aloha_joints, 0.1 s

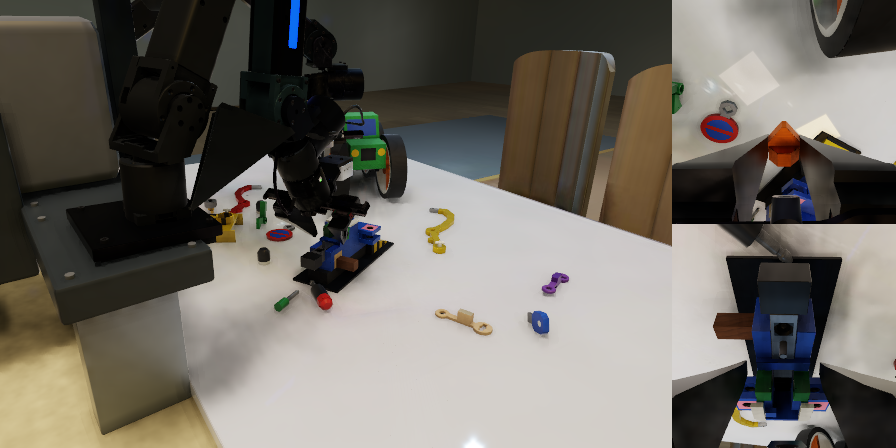R joints 17 116 21 36 -1 -7, 280 -159 74, 46 18 -87, -38 92 -1, 51. L joints -21 143 108 -53 14 102, 416 42 104, -11 -21 -97, 83 -55 3, 25. Camera -146 -737 383, 56 74 -37, 79 -61 0
[-0.364, 2.501, 1.890, -0.926, 0.247, 1.783, 0.29, 0.299, 2.030, 0.372, 0.633, -0.018, -0.115, 0.60]

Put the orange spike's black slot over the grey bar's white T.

[-0.354, 2.486, 1.889, -0.958, 0.259, 1.756, 0.14, 0.300, 2.025, 0.371, 0.639, -0.016, -0.109, 0.61]
